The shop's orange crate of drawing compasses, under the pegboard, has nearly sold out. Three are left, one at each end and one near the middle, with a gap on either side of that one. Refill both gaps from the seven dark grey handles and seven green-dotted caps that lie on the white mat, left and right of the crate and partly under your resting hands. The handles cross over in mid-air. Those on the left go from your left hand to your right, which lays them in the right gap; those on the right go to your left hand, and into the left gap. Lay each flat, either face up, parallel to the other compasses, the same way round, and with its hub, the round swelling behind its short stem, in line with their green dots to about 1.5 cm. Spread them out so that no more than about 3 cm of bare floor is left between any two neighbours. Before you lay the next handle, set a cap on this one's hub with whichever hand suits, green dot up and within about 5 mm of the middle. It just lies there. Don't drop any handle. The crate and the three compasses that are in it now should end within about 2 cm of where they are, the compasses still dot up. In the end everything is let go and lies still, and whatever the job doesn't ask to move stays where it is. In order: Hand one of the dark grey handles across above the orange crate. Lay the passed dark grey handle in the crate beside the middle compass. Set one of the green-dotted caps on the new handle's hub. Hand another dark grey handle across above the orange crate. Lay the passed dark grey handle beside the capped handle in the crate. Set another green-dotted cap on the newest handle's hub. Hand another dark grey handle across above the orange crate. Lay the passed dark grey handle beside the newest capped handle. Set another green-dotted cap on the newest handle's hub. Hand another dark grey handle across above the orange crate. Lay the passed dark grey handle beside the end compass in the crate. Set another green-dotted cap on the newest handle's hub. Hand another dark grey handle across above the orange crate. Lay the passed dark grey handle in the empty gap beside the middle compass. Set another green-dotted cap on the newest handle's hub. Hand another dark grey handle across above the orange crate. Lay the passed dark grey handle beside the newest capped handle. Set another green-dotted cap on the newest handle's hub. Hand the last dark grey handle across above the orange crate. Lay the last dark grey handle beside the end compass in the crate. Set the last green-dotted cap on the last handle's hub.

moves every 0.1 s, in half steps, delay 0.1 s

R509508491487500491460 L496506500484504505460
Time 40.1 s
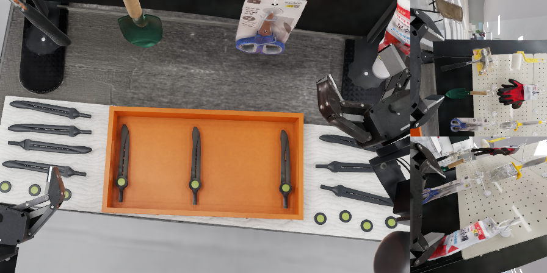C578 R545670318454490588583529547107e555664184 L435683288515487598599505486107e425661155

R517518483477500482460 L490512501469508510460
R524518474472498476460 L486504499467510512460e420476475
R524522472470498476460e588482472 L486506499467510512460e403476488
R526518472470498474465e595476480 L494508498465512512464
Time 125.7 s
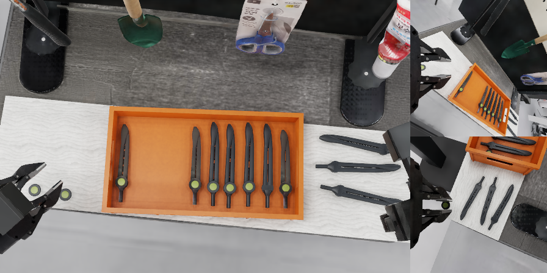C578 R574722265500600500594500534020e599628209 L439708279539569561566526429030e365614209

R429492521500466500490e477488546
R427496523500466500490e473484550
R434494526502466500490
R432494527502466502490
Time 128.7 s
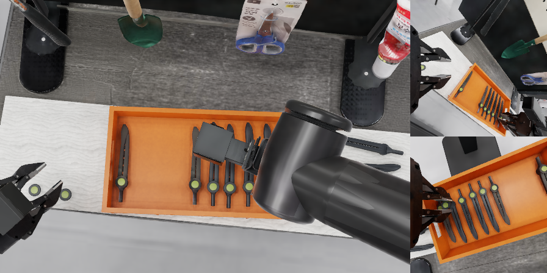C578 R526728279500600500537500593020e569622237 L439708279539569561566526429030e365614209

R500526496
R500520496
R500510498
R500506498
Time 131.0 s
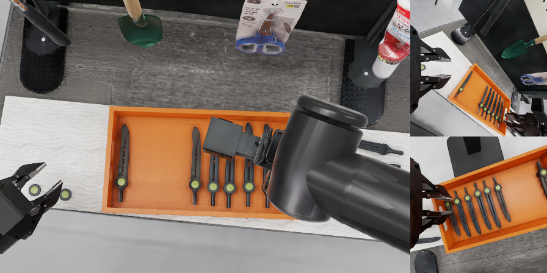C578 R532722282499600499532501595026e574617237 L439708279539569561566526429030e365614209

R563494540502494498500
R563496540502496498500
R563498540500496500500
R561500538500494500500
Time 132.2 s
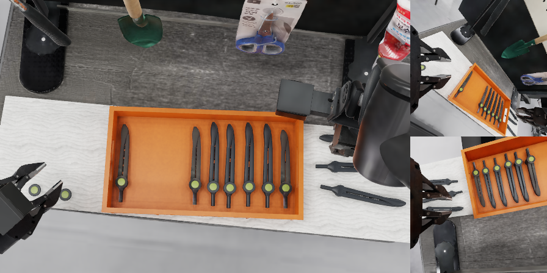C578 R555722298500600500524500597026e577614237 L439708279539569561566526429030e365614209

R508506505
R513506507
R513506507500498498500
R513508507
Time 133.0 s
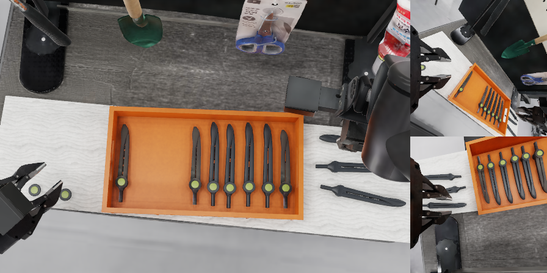C578 R558724299500600500522500598026e575616237 L439708279539569561566526429030e365614209

hold
R500520500
R500538500
R500546496
R498542496
R498534496
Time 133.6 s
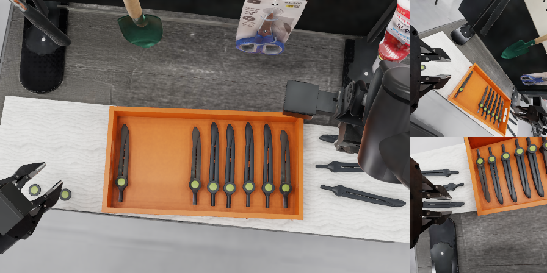C578 R559732300501600500521500598026e572620236 L439708279539569561566526429030e365614209

R498528496
R498520500
R498514500
R496506500500500502480
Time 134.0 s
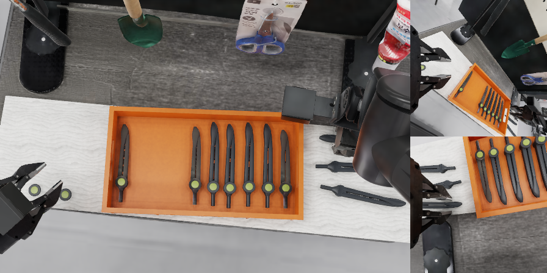C578 R559736299501600500521500598026e568624236 L439708279539569561566526429030e365614209

R498502500500500502480
R500498500500500500488
R502500500500500500495
R502500500500500500494
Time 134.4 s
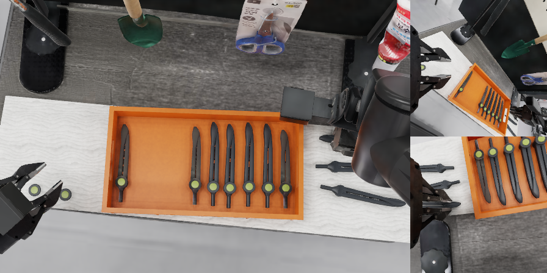C578 R558736299500600500521500598013e568624236 L439708279539569561566526429030e365614209

R502500502500502500494
R502490500 L514500499
R498480500 L530500496
R500462504512500499490 L552498493
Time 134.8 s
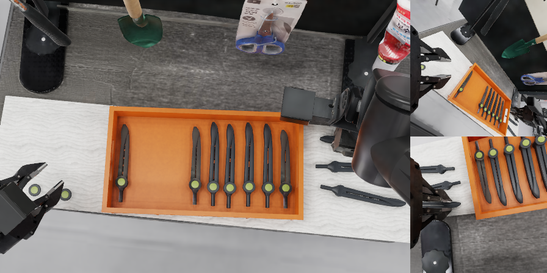C578 R558735299500600499522501598013e571622235 L442709279539569561566526429030e366615210

R502450506524500498490 L564496492
R502446504522512503490 L572496491
R502446504520524507490 L574496493
R494450502519530509490e550494471 L576496491
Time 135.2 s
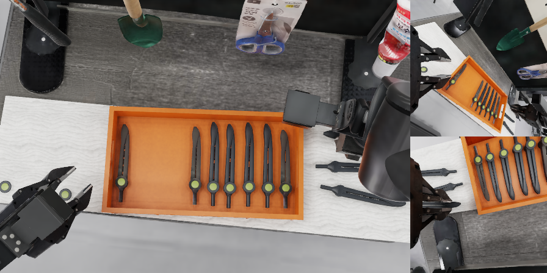C578 R558725300501599515530485594013e582617233 L454709277539569561566526429030e370620215

R488456499517534511490e542504469 L574496491
R475466492515536515490 L574496491
R473470488513534515490 L574496491e539540519
R469474488511534515490 L574496491e541542517
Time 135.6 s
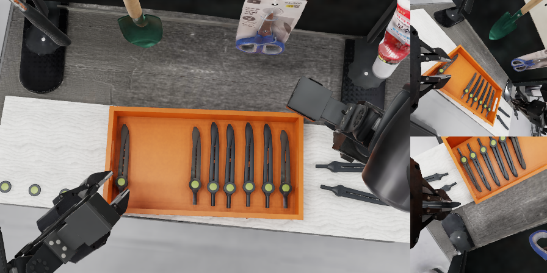C578 R554717299498596527554478581013e589618227 L469708276539569561566526429030e377627221

R465478486509534517490 L571500489
R461480485509534519490 L567502489
R463484484507534518490 L566502492
R463486482505534520490 L558502492
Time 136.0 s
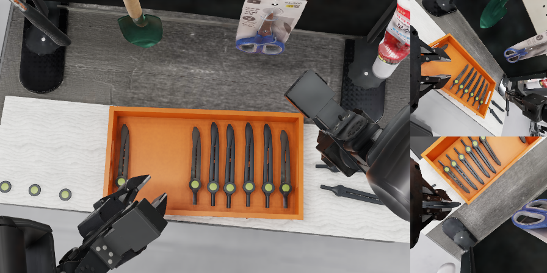C578 R547712297494593535575481563013e592622222 L482708274539568561566526429030e386633225

R459486485503534520490 L548500493
R461486485503536520490 L524502496
R459486485501534522490e496542468 L508502499
R457488483499534522490
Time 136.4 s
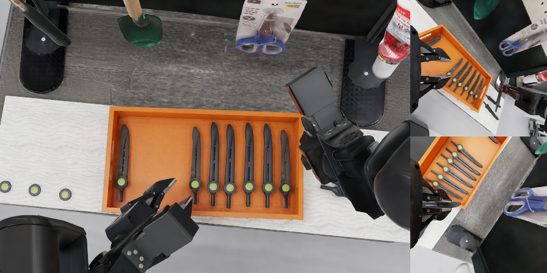C578 R540708295491591540590491542013e592629217 L489708274540568561566526429030e391636227

R455488483497534522490
R453494483497534522490
R453498487495534520490
R451506485493534520490
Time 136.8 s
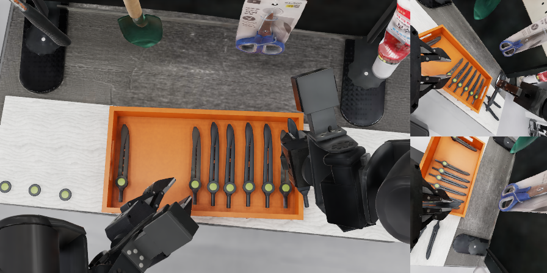C578 R531706292488590541598505517013e589636212 L489708274539568561566526429030e391636227

R449508491493534520490
R453514489491532521490
R453516491489532521490
R455518493487534519490
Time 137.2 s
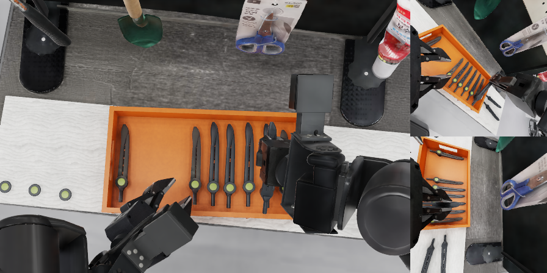C578 R523708291485591539598519493013e584643209 L489708274539569561566526429030e391636227

R454518495485534519490
R456520495485534517490
R458520495485534515490
R455518493483534515490
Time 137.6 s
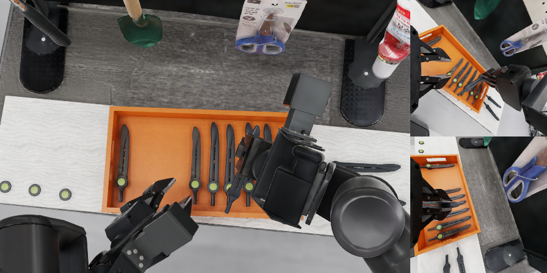C578 R515711291484593534590528466013e576649207 L489708274539569561566526429030e391636227

R456516495481532515490
R470510496489518511490
R476508498490516507490
R480510499488522507490
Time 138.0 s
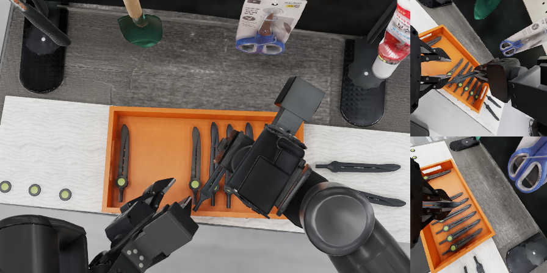C578 R509713290483595528581529449013e568653207 L489708274539569561566526429030e391636227

R472510498488520507490
R482506497492512505490
R484504497492510505490
R488506499492512505490e495496512
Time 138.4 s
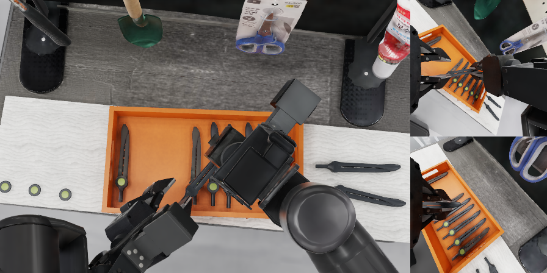C578 R506715290483596524574528438013e564654207 L489708274539569561566526429030e391636227

R482506499492512505490e495494514
R488504501492512501490
R486504501492512503490
R486502499494506502490
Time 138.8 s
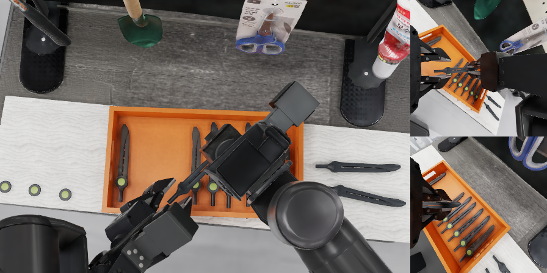C578 R503716290482596520567526431013e562654209 L489708274539569561566526429030e391636227

R496500500e501496508
hold
hold
hold
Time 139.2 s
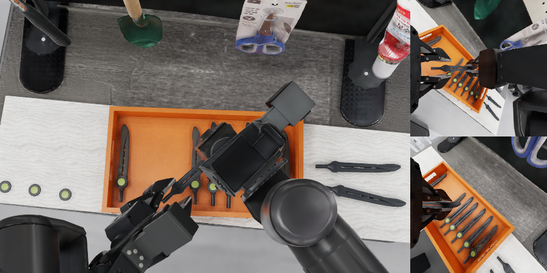C578 R502716290482597518566525430013e562653210 L489708274539569561566526429030e392637227

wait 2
L511510513
L522522527500498500500
L524524532
L522520531
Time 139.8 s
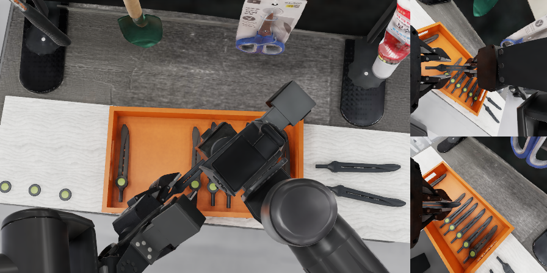C578 R502716290482597518566526430013e562653210 L492712278539569561566525430030e395638228

Re517488511 L518516525
Re519486515 L516512523
R504498504 L511508517
L507504512
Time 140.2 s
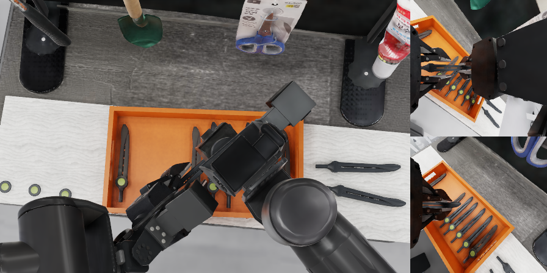C578 R503716290483597519567525430013e564652211 L495715281539569561566525430030e399640230

L505500508502498500475
L502498506502498500475
L500498502500500498484
L500498500500500498494
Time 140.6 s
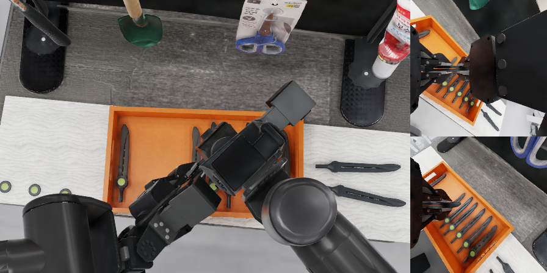C578 R502716290483597518566525430013e564652211 L495715282538569562567526430012e400640230

L500498500500500500494
L502498500500500500494
R500500500500500500519
R500500500500500500519
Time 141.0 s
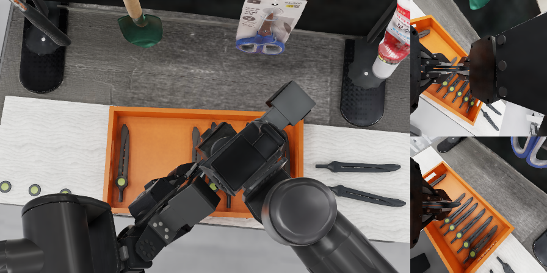C578 R502716290482597518566525430014e564651212 L495715282538569562567526430013e400640230

R500500500500500500516e513490509
R500500500500500500505e515488511
R517490509 L494500494500496498490
R523482514 L485502491500492496490
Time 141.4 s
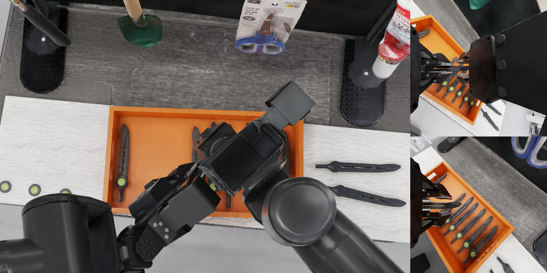C578 R503716290482597518567525430030e566650213 L495714282538568563568525431012e400641229

R543484511500510500495 L480512495496480494490
R558488504498518500495 L482514503493470492490
R567502489496524500500 L488516507495466490490
R569508481496526500500 L490516507495466490490
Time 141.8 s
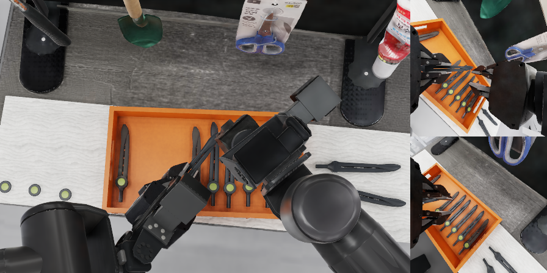C578 R513712292484597520559525423026e571649210 L492716283530567567581519444012e400644226

R567514475496526500500e542498469 L488520507493466490490
R567516475494526500500e542496471 L489516511493466490490
R569516475494526498500 L489516509493466490490
R568514473496526500500 L491516509495468490490e524532468
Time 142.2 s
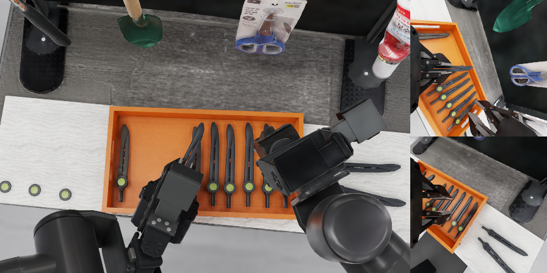C578 R527714288489597520543523413026e578650204 L490718285518568571593511465012e404649222

R561514476496524500500 L490518507495470490490e524530468
R553514478494520500500 L490516505495472492490
R539510481496516500500 L490514505496478494490
R523506488498510500500 L494510502498488496490
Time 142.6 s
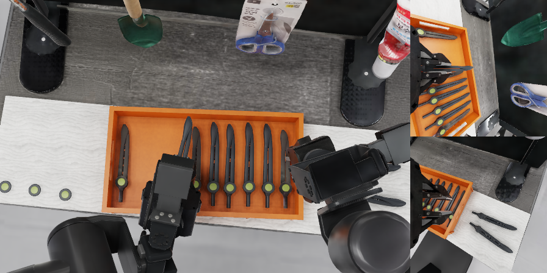C578 R538716285492598520530521407026e582650199 L489720287509569572598504483013e408653218

R517506489498508500500e518488499 L494508500498490498490
R519506491498508500500e520486501 L494508500498490498490
R522504493498508500500 L496508502498490498490
R516504493498506500500 L494508502498492498490
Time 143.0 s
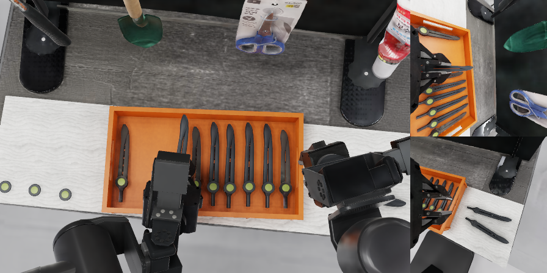C578 R541717283493598519525521405026e584649198 L488721287506570572599502490013e410655217

R513504491498506500500 L496506500498492498490
R513506491498506500500 L494508500498492498490
R515506491498506500500 L496508500498492498490
R514504493498506500500 L494506500498492500490
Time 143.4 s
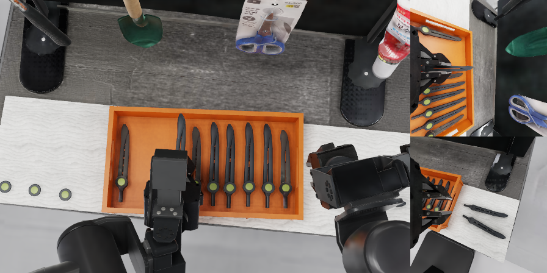C578 R544717282494598519522520405026e585648197 L488721288504570571600500495013e412656216

R508504495e512490503 L496504500
R502502496e510490505 L496504500
L496506498
L496506498
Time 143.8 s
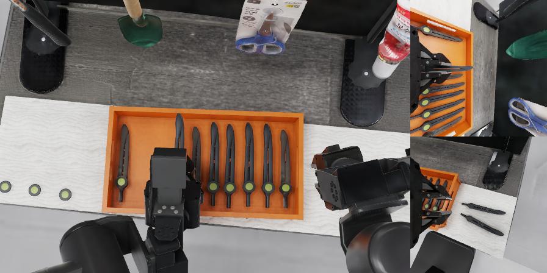C578 R545717282494598519521520404026e587648197 L488721288502570571600500497013e412656216

R498504496 L496504498
R498504496
hold
hold
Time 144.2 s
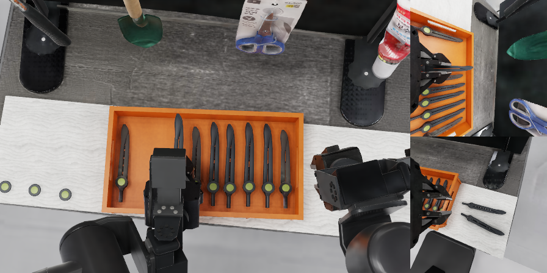C578 R545718282494598518521519404026e587648197 L488722288502571571600500497013e412656216

hold
R514502495500506502500 L500518498
R526504492498512500500 L500534498
R545508487496518498500 L500542494
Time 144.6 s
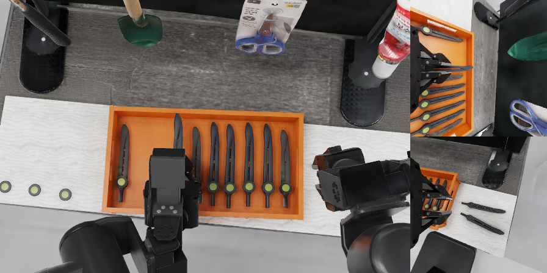C578 R548718281494598518516519403026e588647196 L487725288502571571600500497013e413656215

R551508485498520500500 L502536496
R561510482498522500500 L502530496
R563510480496524500500 L502526498
R563512480496524500500 L502518498
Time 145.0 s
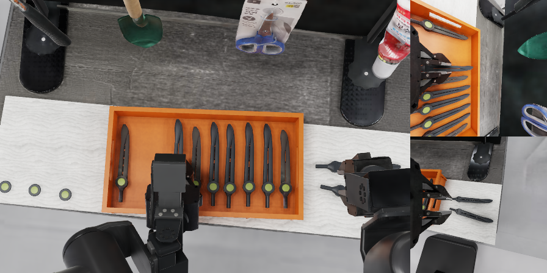C578 R559719278497598517501517401026e590647192 L487731288502571571600500497013e416658214

R563512482496524498500 L502510498
R561516480496524498500
R559518482496524500500
R549520483496520500500 L502500500500502498514
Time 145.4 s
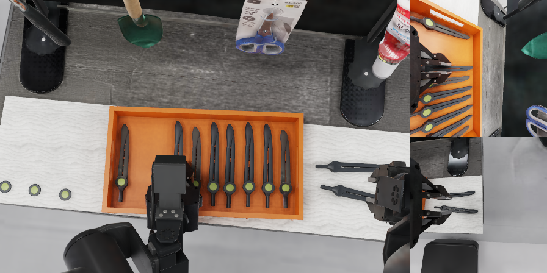C578 R570722275500599515485515402026e592646189 L487732287502571571600500497013e416658214

R541518487496516498500 L502502500500502498508
R521512491498508500500 L500500500500500500506
R508506497
L500492500
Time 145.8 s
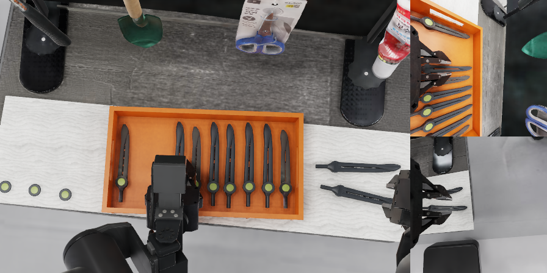C578 R575724273501599514478514403026e593646188 L488732287502571571600500497020e416658214

Re506492506 L500484500
Re508492505 L502466502500502500510
L502452504500502500510
L494442504490514505507
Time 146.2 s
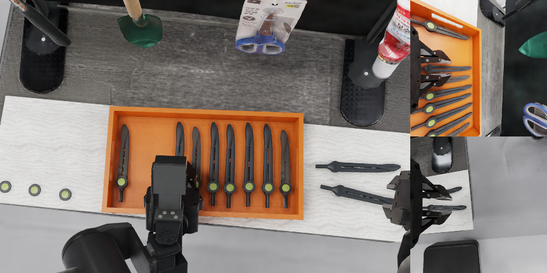C578 R576724273501599514478514403026e593646188 L487728287502571570600501496028e413656215

L488438501483524509500
L464442508483528511500
L452458501483528511500
L438478498481528511500
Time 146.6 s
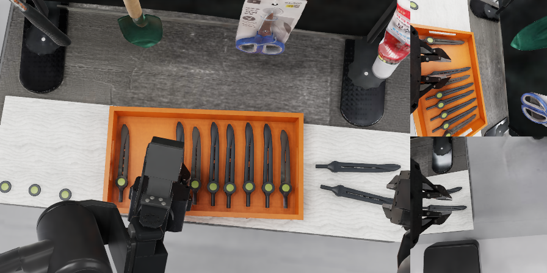C578 R576724273501599514478514403026e593645188 L481720284508582557597507476029e403649221

L440486496481528511500
L436490496481528513500e461460517
L439490494481528511500e467462516
L437490494481526511500
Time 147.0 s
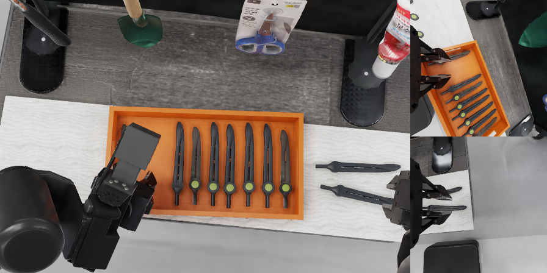C578 R576724273501599514478514403026e593645188 L469719281511591540589509455029e395640226

L436492496481526513500
L435496494481528513500
L435496494481528513500
L433498494481526513500
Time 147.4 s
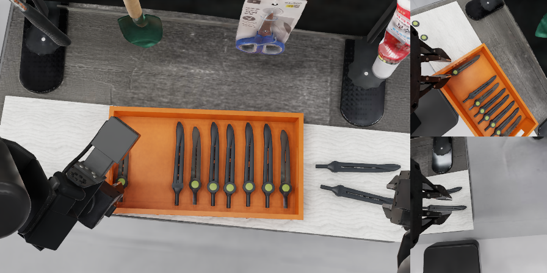C578 R576724273501599514478514403026e594645188 L456719278510597523576508436029e391633230

L438500496481524511500
L460500501489516509500
L470504502493514509500
L474512496488516507500
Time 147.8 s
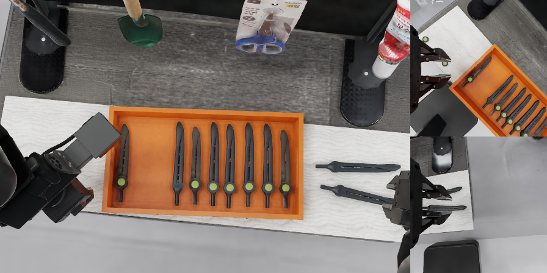C578 R576724273501599514478514403026e594645188 L447720276506599512566505425029e390628233

L472514498490514507500
L476510500492510505500
L488504499496506502500
L490504503496504504500
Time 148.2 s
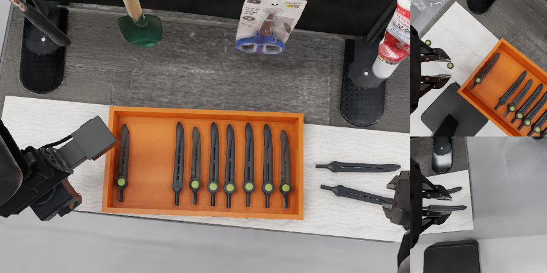C578 R576724273501599514478514403026e594645188 L443722275503600505560502420029e391626235

L492506501496506504500
L490508501496506502500
L488508499494506502500e505482514
L488508501496506504500e507482516
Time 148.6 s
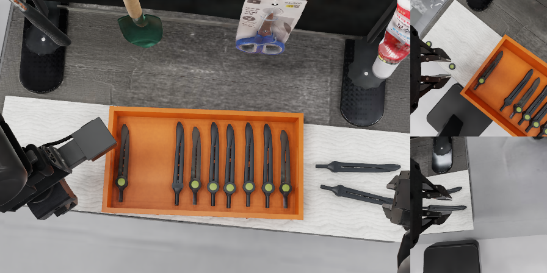C578 R576724273501599514478514403026e594645188 L441724275501600501557500418029e392625237

L490504503498506504500
L496502502
hold
L500498504
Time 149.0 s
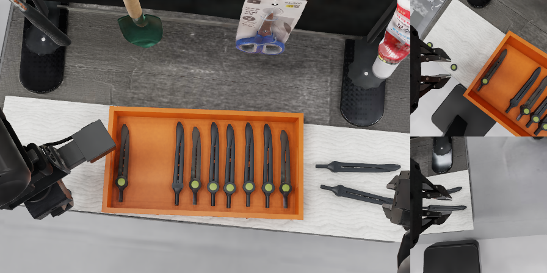C578 R576724273501599514478514403026e594645188 L440725274500600500555500416029e393623238

L500498504
L500498504
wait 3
R500508498494500500500
R500518498488500501500
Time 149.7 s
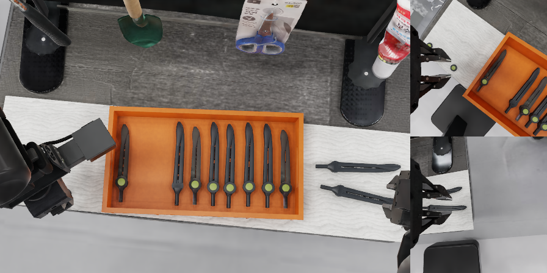C578 R576725273501599512478512403026e593646189 L440725275500600500555500416029e393623239

R498526500486500501500 L500518500
R496528502486500501500 L498538500
R496530502488500501500 L496544494
R496530504490500503500 L495542492
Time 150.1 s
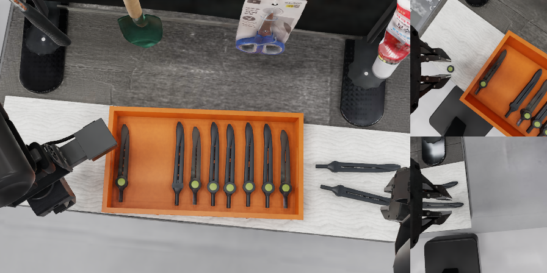C578 R576730273501600503478503402026e590646193 L439730276500600501555501416029e394625239

R496528502 L498534494
R496524502 L498528494
R496518500 L500520496
R496512498 L500514496
